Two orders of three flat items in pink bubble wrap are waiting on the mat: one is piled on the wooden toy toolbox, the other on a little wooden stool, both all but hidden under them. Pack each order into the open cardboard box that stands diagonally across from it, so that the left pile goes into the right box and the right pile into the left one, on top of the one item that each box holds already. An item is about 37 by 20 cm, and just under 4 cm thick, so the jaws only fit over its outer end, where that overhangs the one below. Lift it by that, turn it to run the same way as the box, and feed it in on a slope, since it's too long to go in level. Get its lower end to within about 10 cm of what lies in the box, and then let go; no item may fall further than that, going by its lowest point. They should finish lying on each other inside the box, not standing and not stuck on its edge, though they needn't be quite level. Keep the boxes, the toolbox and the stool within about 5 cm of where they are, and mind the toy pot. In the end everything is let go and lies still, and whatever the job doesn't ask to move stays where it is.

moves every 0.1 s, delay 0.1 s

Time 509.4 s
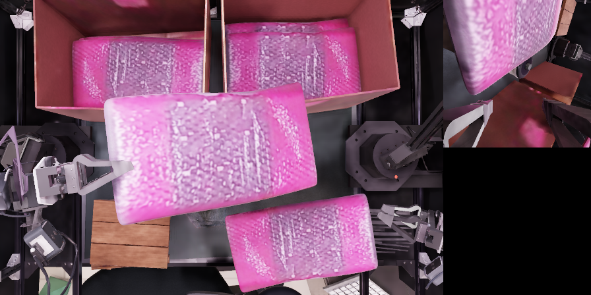C589 R594678214415550517552585511053 L470619248594531513531405497031

R517515490499493513500 L519474521496499494490
R513517490497494514500 L520473523497500494490
R511516490497494513500 L519475521497500494490
R508515490497493513500 L519476525497499494490
R505515490497493514500 L520476526497500494490
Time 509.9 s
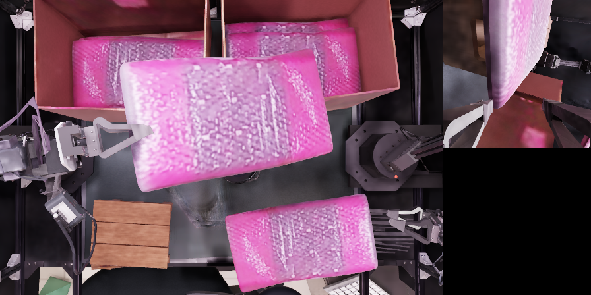C589 R601685210407536507536593511053 L476617259593532517533406498031

R503514490496493513500 L521476527497500493490
R500513491496493513500 L521476530497499492490
R498513491496494513500 L523477530497499492490
R497513491496493513500 L524478530497499492490
R497508494497495509500 L517478521497500492490
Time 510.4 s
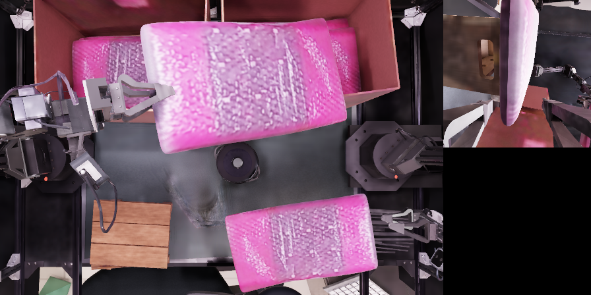C589 R602692205402519496518598507053 L484617274592534519535406500031

R496506495497495508500 L517478520498500492490
R494505496497496509500 L520481523498501492490
R494507495497495510500 L524485529498500492490
R495504497498496507500 L517482523498499491490
R495502498498497506500 L518484521499500492490
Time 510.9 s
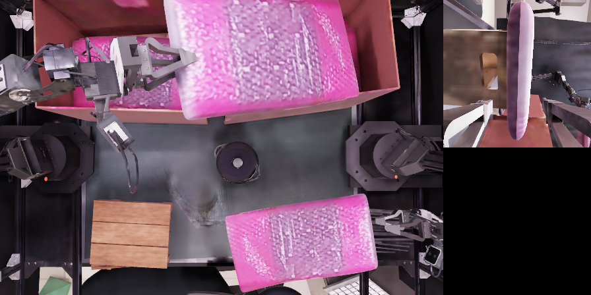C589 R601696202401506488506600502053 L492620288591536519536407502031

R494502498498497506500 L522487520499502493490
R494503497498496507500 L526493524498502494490
R495501498499497505500 L518487518498500493490
R495499501500499503500 L518491515498501494490
R496497501 L521495514499503495490
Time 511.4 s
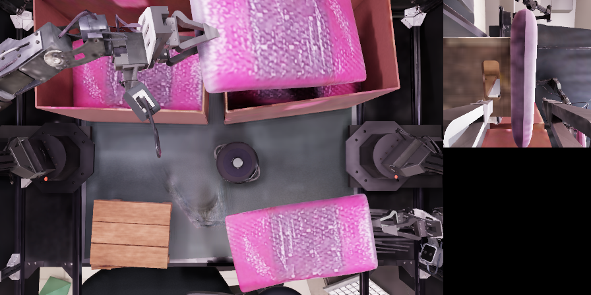C589 R601698201401501484501600499053 L500625296591538517538408502031

R496497502 L525502516498504497490
R497497502 L518495513498502496490
R496497502 L517495511498502496490
R497497501 L520499509498504497490
R498498501 L523505511498504498490
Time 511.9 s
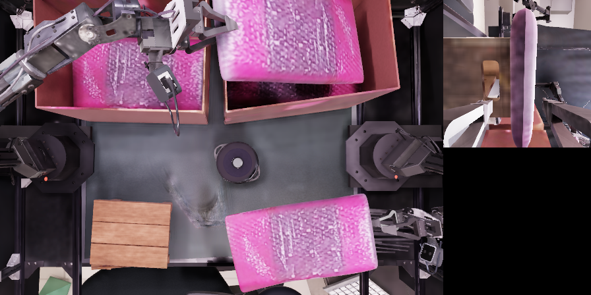C589 R600698201401500484500600499053 L508635303589544511544410501030

R499498501 L517496508499502497490
L515494506499502496490
L515491504500502496490
L515492504500502496490
L514490504500501496490
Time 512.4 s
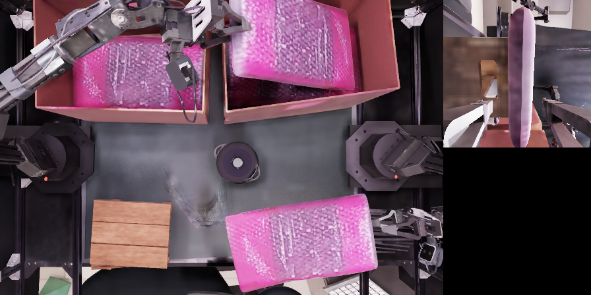C589 R600697201401499484499600500053 L514646307586551505551414499030

L510485502500500494490
L509481501500500494490
L509480501500500493490
L509481501500500493490
L509480501500500493490
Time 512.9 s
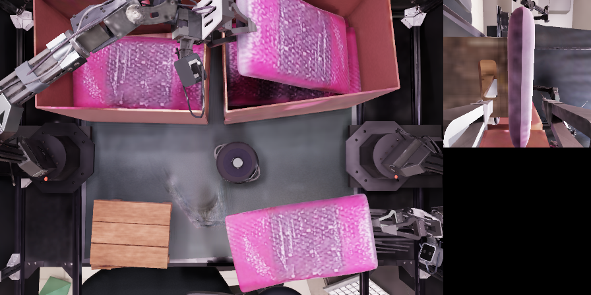C589 R600697202401499484499600499053 L516651309584554502554416498030

L508478501500500493490
L508479500500500494490
L508478499500499493490
L507476499500499493490
L506475498501499493490
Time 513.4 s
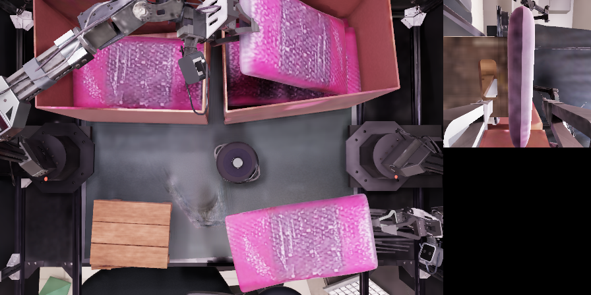C589 R600697202401499484499600499053 L518653310583555501555417498030

L505475498501499493490
L505476498500499493490
L505475498500499492490
L504477498500499493490
L503482497501499495490
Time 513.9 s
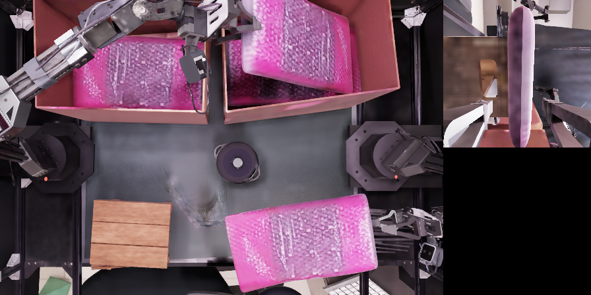C589 R600697202401499484499600499053 L519651310585553501553415499030

L500486497501500497490
L500489497
L499491497
L499495497
L499499497
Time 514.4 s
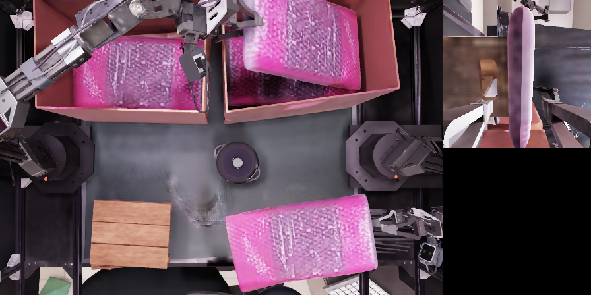C589 R600697202401499484499600499053 L519647310587550502550413498030

L501501498
L501502498
L501502498
hold
hold
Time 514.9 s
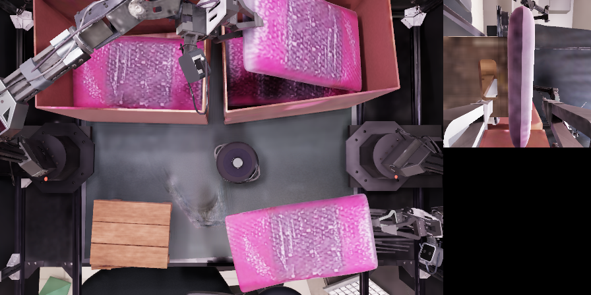C589 R600697202401499484499600499053 L519647309587550502550413498030

L500502501
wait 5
R491500498 L500500501500499500525
R482501497 L500501501500500500525
R476500496 L500501500500500500520
R475500496500499499500 L500504500
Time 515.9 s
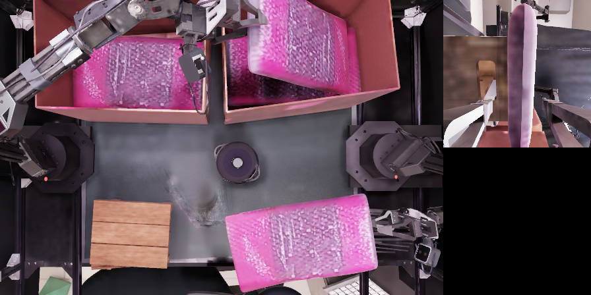C589 R596697201401499484499600500053 L519646309587549502549413498052

R480500496 L499505501
R484500497 L500506500
R490500498 L491497500
R493499498 L483489500
R497500498499499500460 L474481499
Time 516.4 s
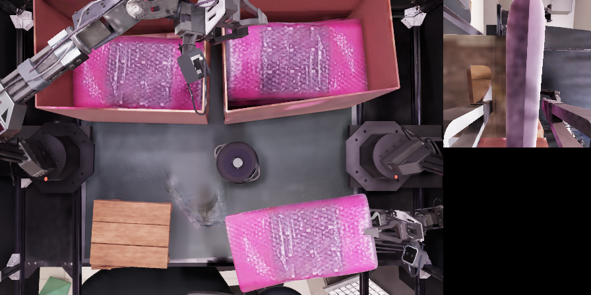C589 R589697200401499484499600501053 L518644309587549502549413498053

R498500499499499500460 L469479501
R499501500499499499460 L473485502
R500504500499500498468 L473492494499497504500
R500503500499500498468 L473498484499497507500
R500503500500500498469 L472497476500498508500
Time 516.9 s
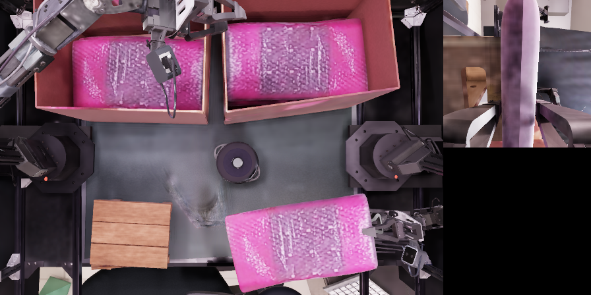C589 R588696200402498483498600500032 L505633306586550504550414498053

R500503500 L474502469500498508500
R500503500 L476506466500498508500
R500503500 L477510465500498509500
R499500500 L479513465500498509500
R500497500 L479514465501498508500
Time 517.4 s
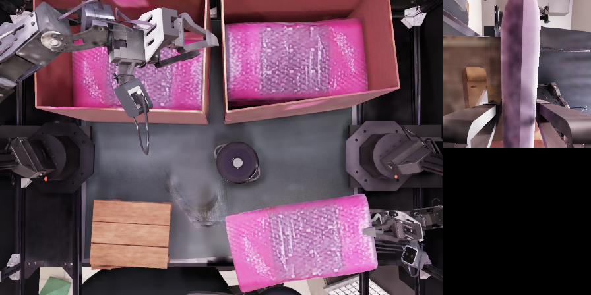C589 R588696200402498483498600500032 L495630293582557507557418499053

R500495500 L481516467501498508500
R500488500 L482518469500498508500
R500484500 L484518472500498508500
R500482500 L487518476501498507500
R500485500 L494516487500499506500
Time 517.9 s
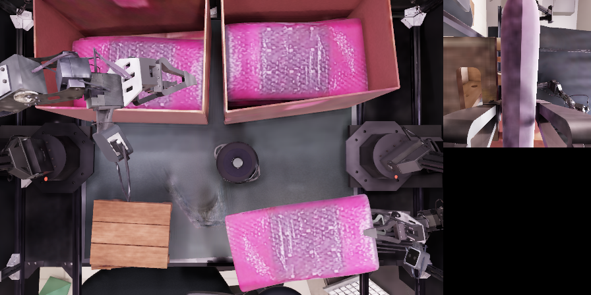C589 R588694200402502483502600500032 L486631277578562510562421500053

R500482500499500503490 L496516491500499505500
R501480499500500503490 L497517493500499505500
R501479499500500503490 L497516490500499505500
R501481499499500503490 L498516491500499505500
R501484498499500503490 L500517494500500505500
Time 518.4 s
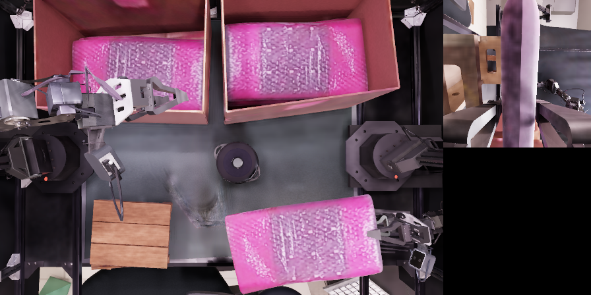C589 R588689200401502483502600501032 L483632272577563511563423500053

R501485498499500503490 L501515498500500504500
R501485498499500503490 L503515501500499504500
R502484497 L503514501499499504500
R502484497 L504514501500500504500
R502487496 L504514501499500504500
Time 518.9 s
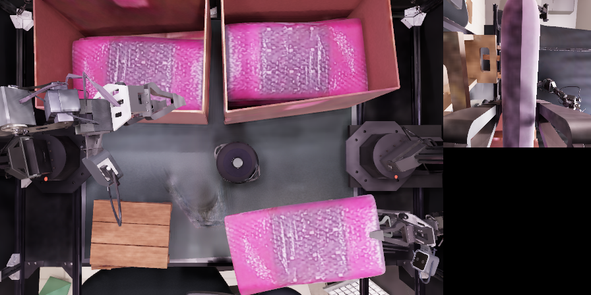C589 R587685201401502483502600501032 L482632271576564512564423500053

R502490496 L504513501500500503500
R503492495 L502509501
R503492496 L502504500
R503492496
R503492496
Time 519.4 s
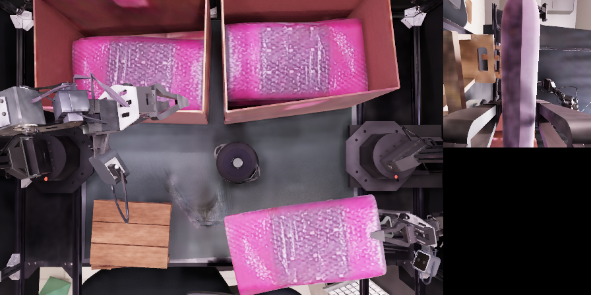C589 R587684201401501484501600501032 L483636271574566511566425500053

R502495497
R501496498
R501498499
hold
hold
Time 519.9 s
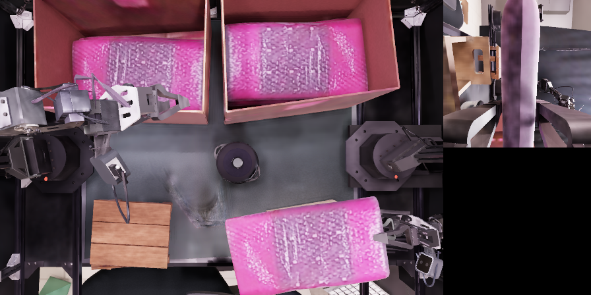C589 R588682200401500483500600500032 L483636271574566512566425500053

hold
L494502490500500501500
L487503480500499502500
L482506469
L479507465501500503500
L481507471
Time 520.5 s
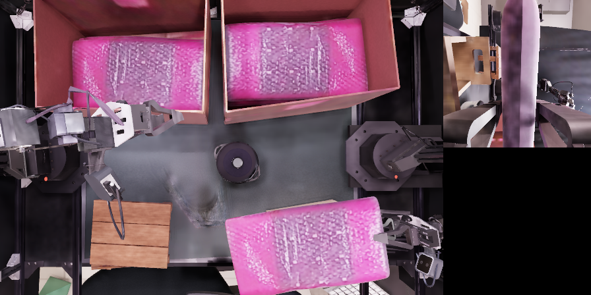C589 R588682200401500483500600500032 L479637261573567512568426502053

R495496501501500499490 L480508472
R491492502502501499490 L479509472501499502500
R487489503502502498490 L477509467
R490493503502502499490 L484507477
R487490504502503498490 L484507479
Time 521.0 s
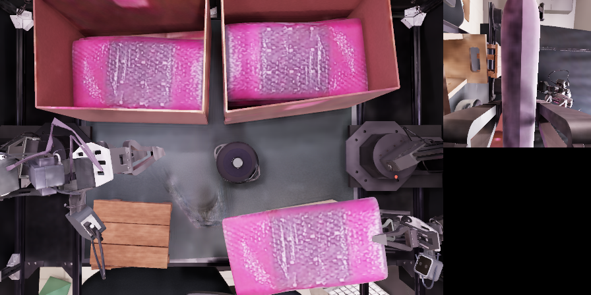C589 R586680200401501485501600502032 L471640248572568512569427502053

R482486505502503498490 L482509478502500501500
R478483506502504497490 L479509470
R475479508501505496490 L478510468
R473475508500505495490 L478510470501501500500
R474474508499505496490 L480510473
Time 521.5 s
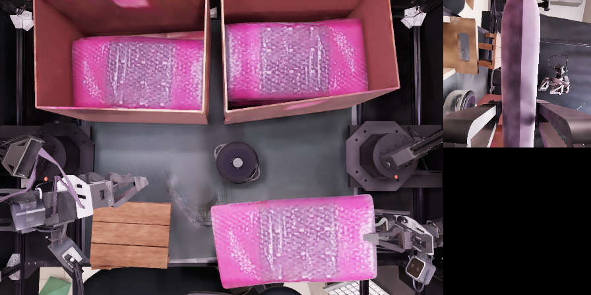C589 R577673203401506492505600508032 L463643236572568511569427502053

R474472507499504496490 L480509475502502499500
R474471508498503496490 L481509477
R472469509497503496490 L480510475502501498500
R481478505498501498490 L488507485
R482476504498500499490 L488506485502501498500
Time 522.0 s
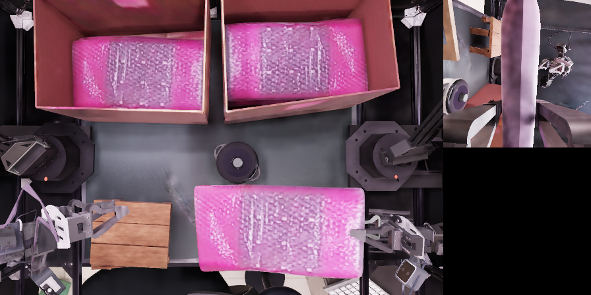C589 R566663209401513500513599508032 L454646223574567508567426500053

R481472504498500499490 L486508485501500498500
R475466509497501498490 L481509477501502498500
R481474506 L487507483502502498500
R482473507498501500490 L486506485502501497500
R481470507499500500490 L485508483501500496500
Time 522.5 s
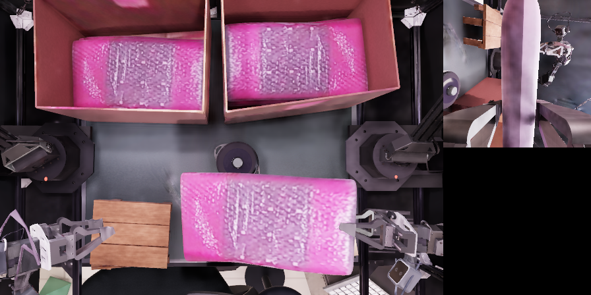C589 R558653214402518504518598507032 L447649214576565506565424500053

R477465512498500499490 L480509475501502495500
R482473509 L486507482502501496500
R483472509497500500490 L485507482502501496500
R482469509497499500490 L483508480502500494500
R478464513497500500490 L477510474501502493500
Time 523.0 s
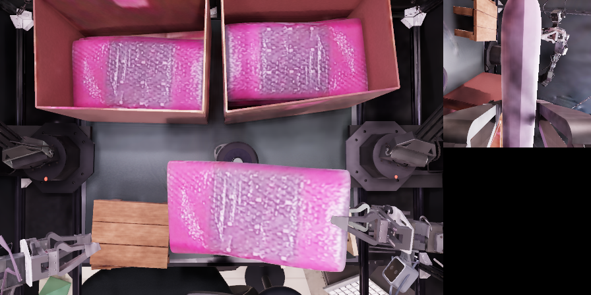C589 R551644220402521506522597507032 L439652205579561503561421501053

R484473510 L484507482502502495500
R485472510497500502490 L486505486502501494500
R484468511498498502490 L486505486501500493500
R480465514498499502490 L481506480501502492500
R479463520497501502490 L482506482501502493500
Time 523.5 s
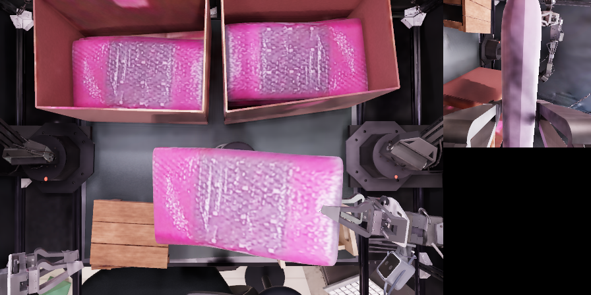C589 R543635227403524509524597507032 L431655195584555500555416500053

R479462519497501502490 L485505485500501493500
R480464518497500503490 L488503489500500494500
R480466519497500503490 L493501494501500495500
R479466520497501503490 L499499499502499497500
R481467520497501503490 L502499501
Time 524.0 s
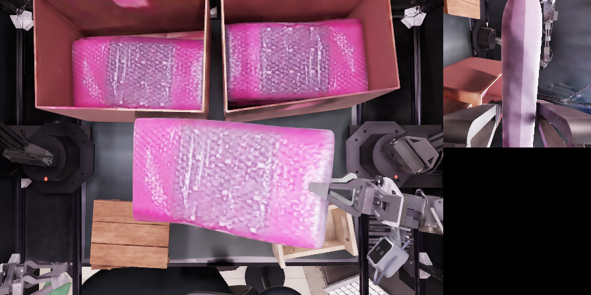C589 R535624238404525513526596505032 L424657189587550497550413499053

R480470523498501503490 L503498502
R479469525497501503490 L504497502
R480472522497502504490 L504498502
R481472524496502504490 L503498502
R480473525497501504490 L502499502
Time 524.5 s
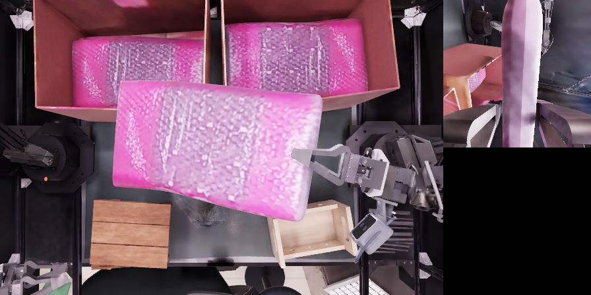C589 R527617251406528519529596503032 L424657189587549498549413499053

R481475524497501504490 L502500501
R481475528496502504490
R479477528497501504490
R479476529497501505490
R478478532497501506490
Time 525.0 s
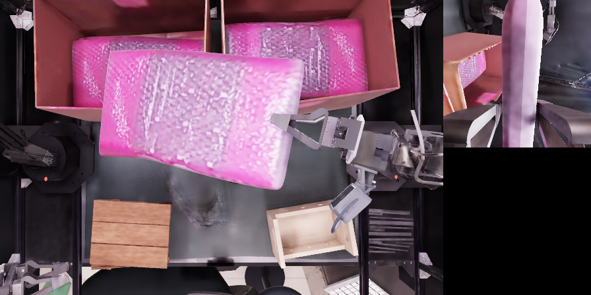C589 R519614264408533523534594501032 L425657189588548499548412499053

R477480532497501506490
R476480533497501506490
R483480523498500507490
R483483521498499507490
R480485524498499507490
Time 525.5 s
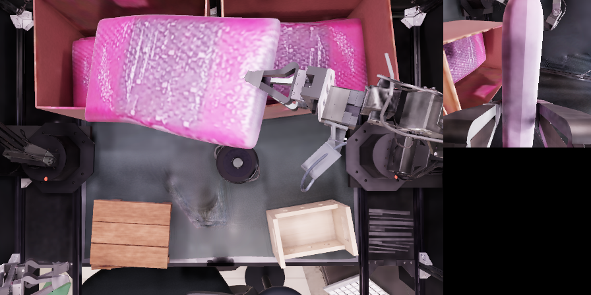C589 R511615278410536524536593499032 L425657189588548499548412499053

R475489529497499506490
R483485523498500507490
R483488521498500506490
R479493520498498505490
R474499523498497504490
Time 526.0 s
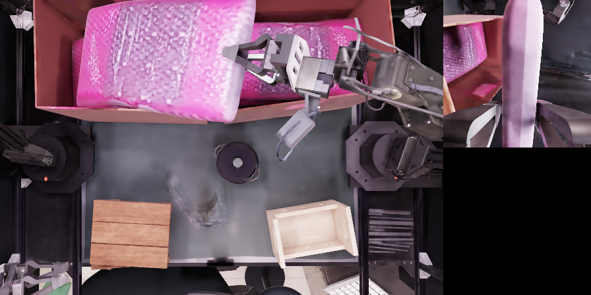C589 R502619288410539522539592498032 L425657189588548499548412499053

R483494519498499505490
R483494517498499505490
R480497515498498505490
R475503517498497504490
R483496514498498505490
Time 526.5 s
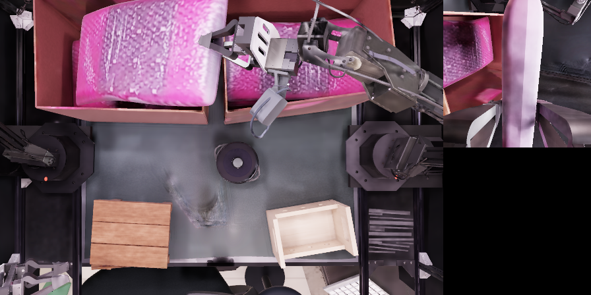C589 R493628295412544516544590498032 L425657189588548499548412499053

R482496513498499505490
R480498512499498504490
R475504513499497503490
R483497510499499504490
R485492509499500505490
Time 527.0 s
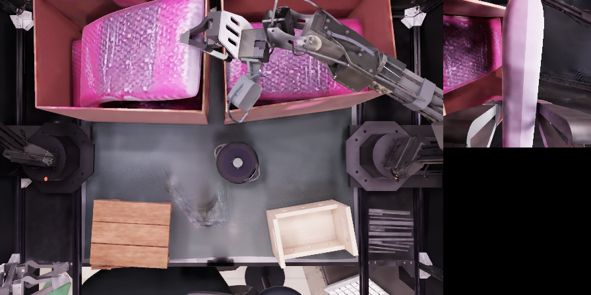C589 R484641301414551510551586499032 L425657189588548499548412499053

R486490508500500506490
R485492506500499506490
R487490506500499506490
R490483506499500507490
R492480504500501507490
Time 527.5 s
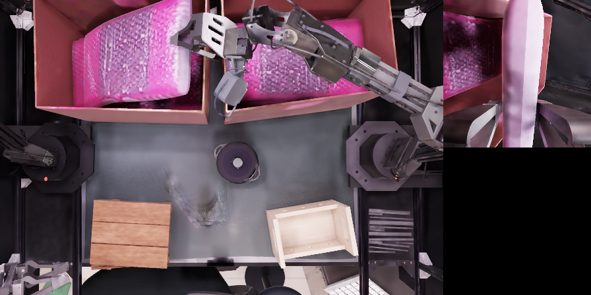C589 R479648303416553507554584501032 L425657189588548499548412499053

R493479505500501508490
R493481504500501507490
R492480504500501507490
R492479504500501507490
R493479504501501507490
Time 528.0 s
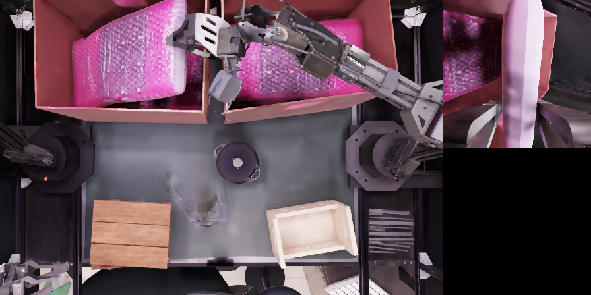C589 R477651304416555506555584501032 L425657189588548499548412499053

R494479502500501507490
R496479502500502507490
R497477502500502508490
R497477502500502508490
R497477502500502508490
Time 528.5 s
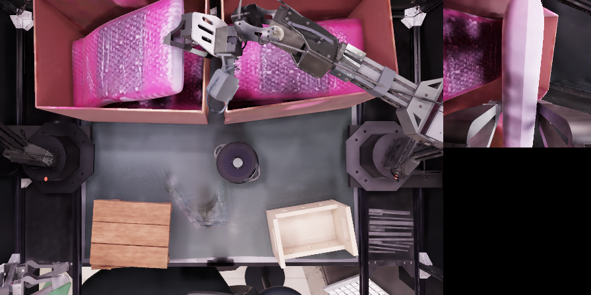C589 R476651304416555506555584502032 L425657189588548499548412499053

R497478501500502507490
R499480501500501506490
R500483499500501504490
R501485500501500504490
R501488500
